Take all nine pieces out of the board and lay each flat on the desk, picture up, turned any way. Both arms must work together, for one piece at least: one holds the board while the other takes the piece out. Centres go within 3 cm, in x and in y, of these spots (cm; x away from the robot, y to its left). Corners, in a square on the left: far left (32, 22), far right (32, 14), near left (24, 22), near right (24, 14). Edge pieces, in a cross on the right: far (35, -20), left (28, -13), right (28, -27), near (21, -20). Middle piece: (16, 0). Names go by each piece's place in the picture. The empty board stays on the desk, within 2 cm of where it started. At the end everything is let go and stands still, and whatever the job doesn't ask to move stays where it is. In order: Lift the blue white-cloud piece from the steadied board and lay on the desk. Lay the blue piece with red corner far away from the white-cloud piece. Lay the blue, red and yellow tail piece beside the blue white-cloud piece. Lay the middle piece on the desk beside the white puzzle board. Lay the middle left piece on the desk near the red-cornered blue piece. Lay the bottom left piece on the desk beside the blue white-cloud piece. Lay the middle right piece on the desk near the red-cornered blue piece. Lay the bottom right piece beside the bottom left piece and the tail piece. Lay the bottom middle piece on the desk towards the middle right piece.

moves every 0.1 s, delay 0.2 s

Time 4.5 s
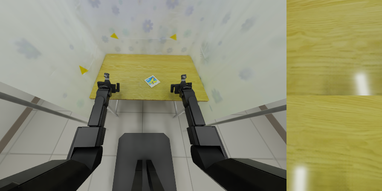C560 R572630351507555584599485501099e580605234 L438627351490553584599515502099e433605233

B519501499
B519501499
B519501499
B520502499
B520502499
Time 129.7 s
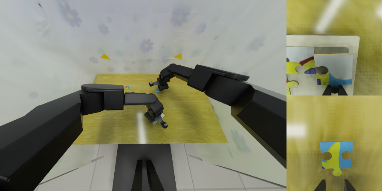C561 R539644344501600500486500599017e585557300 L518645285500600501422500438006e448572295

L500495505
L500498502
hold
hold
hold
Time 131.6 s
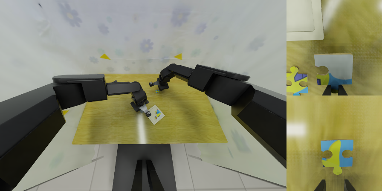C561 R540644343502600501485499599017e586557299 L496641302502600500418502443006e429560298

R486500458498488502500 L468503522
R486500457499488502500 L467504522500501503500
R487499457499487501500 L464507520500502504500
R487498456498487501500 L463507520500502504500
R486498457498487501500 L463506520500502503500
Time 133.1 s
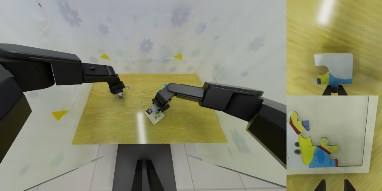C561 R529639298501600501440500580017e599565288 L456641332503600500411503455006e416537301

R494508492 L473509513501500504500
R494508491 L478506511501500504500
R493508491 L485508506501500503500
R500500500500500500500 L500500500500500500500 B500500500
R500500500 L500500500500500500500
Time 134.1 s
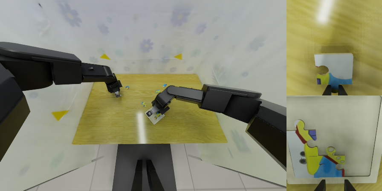C561 R529641297500600501440500580017e599567287 L451643335504600500410504457006e416537301

R499501499 L498500501
L498500501
L498500501
R498503497 L496503503
R496504495500499500500 L494507505500500502500
R495505495 L491510506500499503500
R494506493 L492512506500499503500
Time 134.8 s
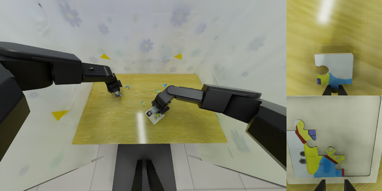C561 R529641297501600501440499580017e598567287 L450643336504600500410503457006e416537301

R494506493 L496513502
R496506494 L498513500499499502500e503514498
R496506495 L497514498e502515497
R496507495 L502516496
R496508494 L502513498
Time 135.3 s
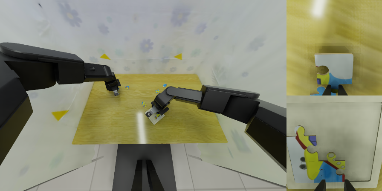C561 R528642296500600501440499580017e598568287 L446646340499600501410500457006e418538302

R496508494 L503511499
R497507496 L504510496
R498506497 L504509495
R499505498 L504508496
R500505498 L503507496
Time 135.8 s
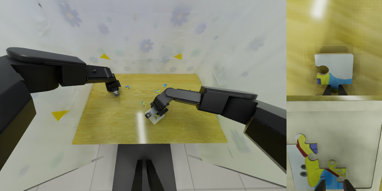C561 R527643295500600501439499579017e597569286 L445648340500600501410500456006e418540302

R500505498 L504507496
R499504498 L504507496
R499503498 L504506497
L502503500
hold
hold
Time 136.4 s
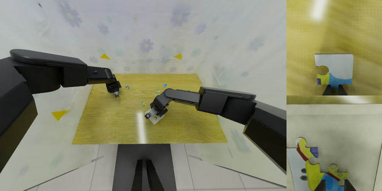C561 R527644294500600501439499579017e596569286 L446649339500600500410500456006e419542301

hold
hold
R499503499 L501501499500500501514
R498505498 L501501499500500501512
R497506497499499500500 L500499498500500500507
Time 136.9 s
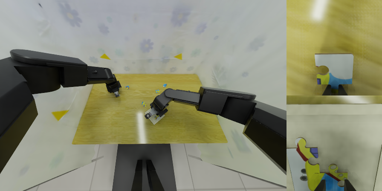C561 R527644294500600501439499579017e596570286 L446649339500600500410500456009e419542301

R497506496 L497496498
R498506498 L500492498
R498506497 L502488499
R498504497 L504489500
R498503498 L506488504
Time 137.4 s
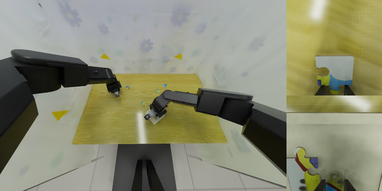C561 R526647293501600501438500579017e595571286 L447649338499600500410499456017e419542302

R499502500 L506489503
R499503499 L507489503
R499503499 L509489503
R499504499 L507491503
R499505500 L505493502
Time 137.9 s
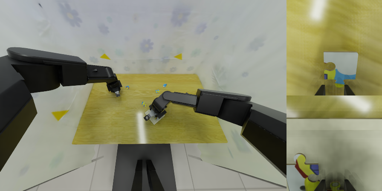C561 R525648292501600500438500579017e595572285 L448646339499600500410499456017e419540302

R500503500 L504494501
R500503500 L504494501
R500503500 L503494502
R500503500 L503494502
R500503500 L502496502
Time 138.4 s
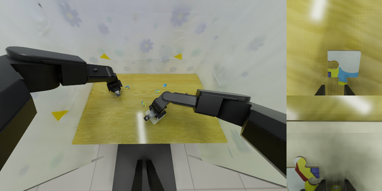C561 R525649292500600501438500578017e594572285 L449645339499600500410499456017e419540302

R500503500
R500503500
R500503500
R501503500
R500503500
R501503500500500500489
R501502500500500500489
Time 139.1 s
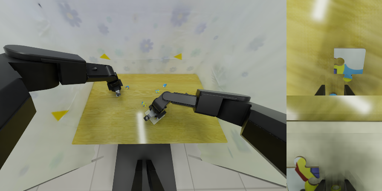C561 R525649292500600501438500578017e594572285 L450644339500600501410500456017e419539302

R500502501500501500495
R499502502
R498501502
R497499503
R498496504
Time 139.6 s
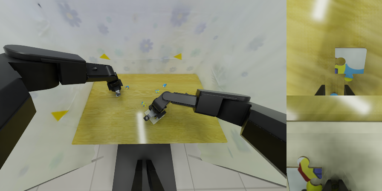C561 R525649293500600501438499578006e594572285 L450644339500600501410500456017e419539302

R499494503
R499489503
R499484503
R498483505
R497482506
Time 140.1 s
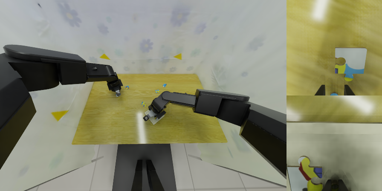C561 R525648292501600499439502579006e594572286 L450644339500600501410500456017e419539302

R497487505
R498490505
R499492505
R499492505
R499492505
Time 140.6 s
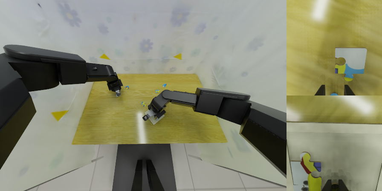C561 R524645292501600499438501579006e594571287 L450644339500600501410500456017e419539302

R499492505
R501494504
R502498502
R502500501
hold
hold
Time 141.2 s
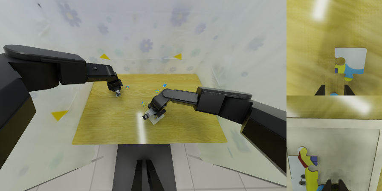C561 R523643293500600500438500579006e594570287 L450644339500600501410500456017e418539302

R504499505 L506500497
R508497510 L512500494
R516495519501502499500 L525499489499499499500
R521496526501504499500 L533500484
R525499529500507499500 L542500482500500498500
R528503532500509498500 L544503477
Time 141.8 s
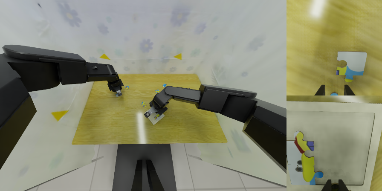C561 R527640298498600500438499579006e597567288 L454642338497600502412499452017e419540302

R528506531500510497500 L543503477498500498500
R528507532501511497500 L541502479
R528506531501511498500 L542502480499500498500
R530506531500511497500 L540502478498499498500
R530506532500510497500 L540502478498499498500
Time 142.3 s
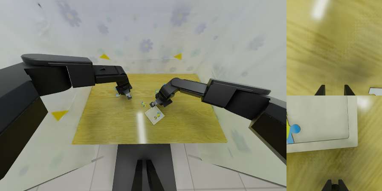C561 R536640310497600500449499586006e602562288 L469641330497600502414498450017e423545302

R529506532501510498500 L540501480499499498500
R530505531501511498500 L541501480
R531506530500511497500 L540502479499499498500
R531506531500511497500 L540502478498498498500
R529505531500511498500 L540502479498498498500e523513501
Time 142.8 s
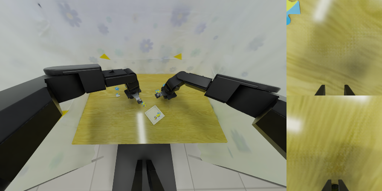C561 R547641323497600500463499593006e604558289 L485640322497600502416498446017e429554301

R528505530500511498500 L537502481499498499500e525506504
R528506530500511497500 L528503487501499502500
R527510528500510497500 L529503484
R521513527500509498500 L532505482499498501500
R510519515499506499500 L535505480498497500500e529506502
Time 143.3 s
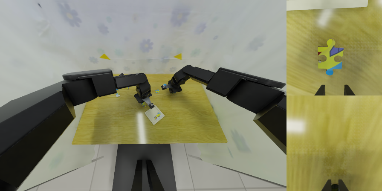C561 R561642337499600501480499598006e604555291 L503638313498600501417499444017e439560301

R505523506499503498500 L535503481499497500500e529503503
R502522498 L528504484501499503500
R500517496 L528504485
R500513496 L519505488
R500511495 L513512488498500501500
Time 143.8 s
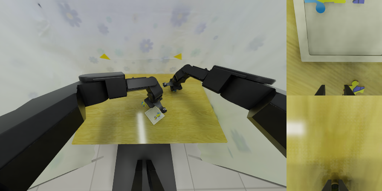C561 R565647344499600502486498599006e599555294 L519637305499600501421500439017e451563301

R500510494 L510517488
R500510494 L509519487499499502500
R499510494 L509514488
R500510494 L505514491
R499508495 L502514494
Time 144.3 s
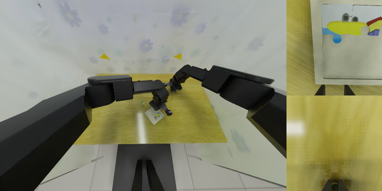C561 R565648344499600502487498599006e598555295 L526639301500600500421500438017e457565300

R500505497 L502515492
R500503499 L501512493
R500503499 L502511493
R500503499 L502511493
R500503499 L502513492
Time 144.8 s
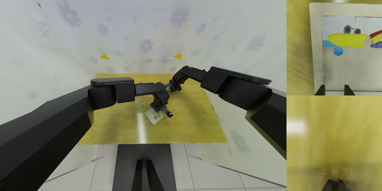C561 R565649343500600501486499599006e597556295 L527642300500600500421500438017e459567299

R500502499 L502513491
R500503499 L501511493
R500503499 L501508494
R500503499 L501507496
R500502499 L501507495
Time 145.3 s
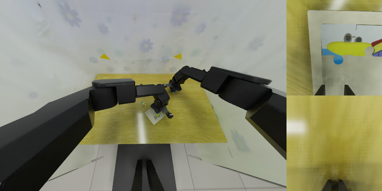C561 R565649343500600501486499599006e597556295 L528644299499600500421500438017e460568298

R500503499 L501507495
R500503499 L500507495
R500503499 L500505496
R500502499 L500503498
R500503499 L500502500
R500503499
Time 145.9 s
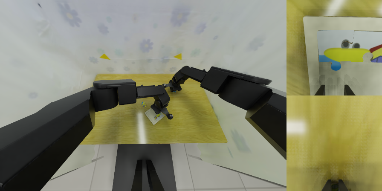C561 R565649343500600501486499599006e597556295 L528645298498600500421499439017e461569298

R500503499
R500503499
R500502499500500500512 L501503498
R500502499500500500512 L502505496500499500500
R500500498499499500507 L502506494
R500497498 L502506493499499500500
R500493500 L502505496
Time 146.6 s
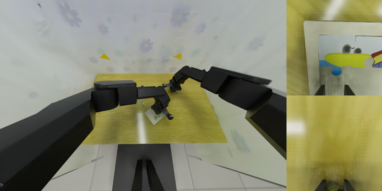C561 R565649343500600501486499599016e597556295 L529647296499600499422498438017e461570297

R499491501 L501505497
R497488502 L501504498500499500500
R496489503 L500503499
R499489504 L500503499
R502488503 L500504500
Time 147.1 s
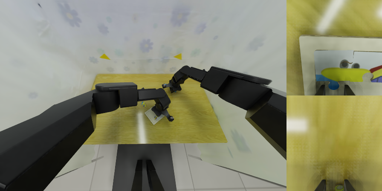C561 R564648342501600499485501599016e598555295 L529648295498600499422498437017e462571296

R502487504 L500505500
R501489505 L499505499
R500490506 L498505499
R500491506 L497505499
R500491506 L497505499
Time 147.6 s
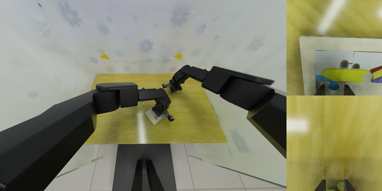C561 R564647341501600499485502599016e599555294 L530649295499600499422499437017e463571296

R500491506 L497505499
R500491506 L497505499
R501493505 L497505499
R501496503 L497505499
R500500500 L497505499
L497505499
L497505499
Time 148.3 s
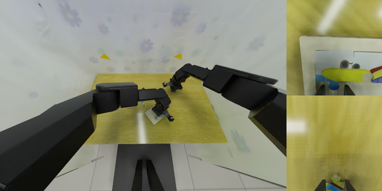C561 R564645343500600500485500599016e600554294 L530649295499600499422499437017e463571296

L497505499500499501489
L497504499500499501489
L496505500
L495505500
L494503502
L494501502
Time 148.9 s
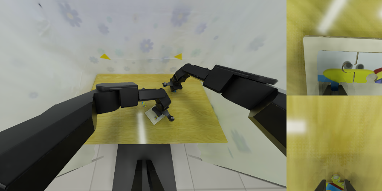C561 R564644343500600500485500599016e600554294 L531649295499600500422499437006e463571296

L495498502500499501508
L495495502
L496490502
L498485503
L501484503
L503484505
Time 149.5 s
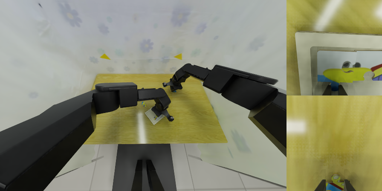C561 R564644343500600500485500599016e600554294 L529648294497600499423497436006e462571296

L502487507
L502490507
L502492506
L502492506
L502492505
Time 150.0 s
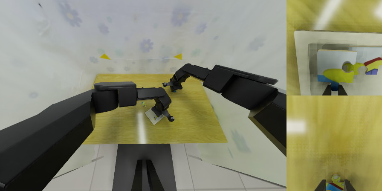C561 R564644343500600500485500599016e600554294 L529646294496600499423496437006e461570297

L502492505
L502494505
L501497503
hold
hold
hold
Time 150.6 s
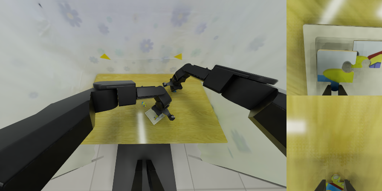C561 R564644343500600500485500599016e600554294 L529643295498600499423498436006e460569298

hold
L494498504
L489496508
L479495515500501500500
L473495518
L470497521501502501500
L470500521501503500500
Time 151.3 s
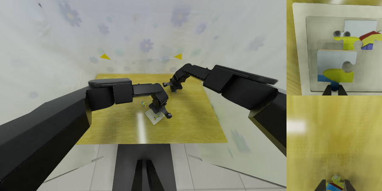C561 R564644343500600500485500599016e600554294 L523642298498600498422497437006e455567299

R497500494500499500500 L471501520501503500500
R493499488500497500500 L470500518501502500500
R487499477500493501500 L470501520501502500500
R483502468499491501500 L471501519501503500500
R480504461499490501500 L471500520501503500500
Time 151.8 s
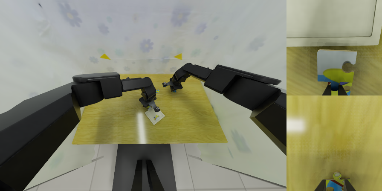C561 R563642341501600502483499598016e602554293 L508641309499600499419498442006e444562301

R479502462499489501500 L469501518500504501500e485477508
R478500462499489501500 L467503518501504502500e487475509
R479500463500490501500 L464504519502505503500
R480502461499489501500 L465505515500504502500
R481503459498489500500 L465505515500504502500
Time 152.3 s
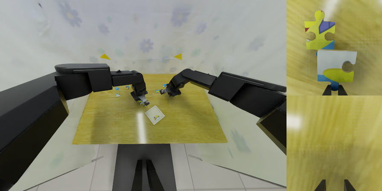C561 R553640326500600503467497594016e607557287 L492640321501600500415501447006e435552304

R481502461498489500500 L466505516500504502500
R480502461499489501500 L465505517500504503500
R482502460499490501500e501515490 L463506518501503503500
R482502459498490500500e500515490 L460506520501502503500
R480502460498490501500 L458509520500502503500
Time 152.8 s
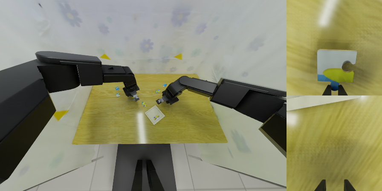C561 R546639311500600504453497588016e609560285 L480641328502600499412502453006e430544305

R481500466499490502500 L462510520501501504500
R485501474499493501500 L472509513501500504500
R488508478499495500500 L483514506500500503500
R488513480499496500500 L489517503
R488514480499496500500 L490519502500500503500
